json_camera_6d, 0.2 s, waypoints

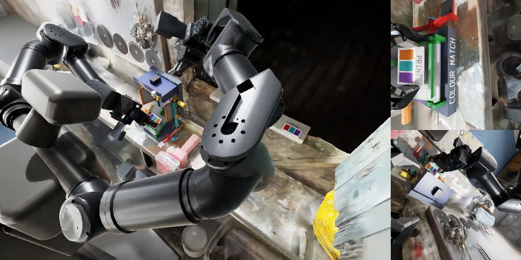R -69 -227 689, -55 4 83, 17 -97 16, 84. L -206 -40 992, 36 21 91, -76 -51 42, 69. Camera 824, 0 -64 -77
{"right": {"position": [-0.069, -0.227, 0.689], "rotation": [-0.814, -0.231, -0.533, 0.172, -0.972, 0.158], "gripper": 0.084}, "left": {"position": [-0.206, -0.040, 0.992], "rotation": [-0.550, 0.835, 0.018, -0.755, -0.506, 0.416], "gripper": 0.069}}

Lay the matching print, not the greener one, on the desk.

{"right": {"position": [-0.069, -0.227, 0.690], "rotation": [-0.817, -0.225, -0.531, 0.167, -0.974, 0.155], "gripper": 0.085}, "left": {"position": [-0.204, -0.042, 0.996], "rotation": [-0.546, 0.837, 0.020, -0.759, -0.505, 0.411], "gripper": 0.054}}
